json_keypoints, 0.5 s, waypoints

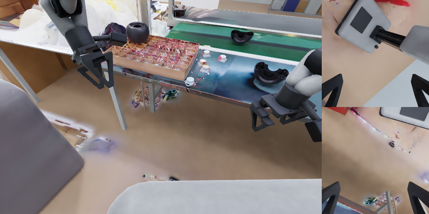R 335 -245 101, 1 0 -100, -24 97 -1, 89. L 396 209 204, -41 -37 -83, -62 -55 55, 89. Base. Camera 62 60 459, 70 0 -72, -1 -100 -1
{"right": {"points": [334.1, -244.1, 221.0, 348.4, -297.6, 101.3, 321.9, -191.6, 100.6]}, "left": {"points": [445.3, 252.8, 303.9, 361.5, 178.6, 234.2, 429.7, 238.7, 173.8]}, "base": [0.0, 0.0, 0.000]}

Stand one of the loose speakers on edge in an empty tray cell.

{"right": {"points": [334.5, -244.7, 221.2, 348.9, -298.3, 101.6, 322.4, -192.2, 100.8]}, "left": {"points": [445.8, 252.8, 303.3, 361.9, 178.7, 233.7, 430.3, 238.4, 173.1]}, "base": [23.7, 9.0, -0.008]}
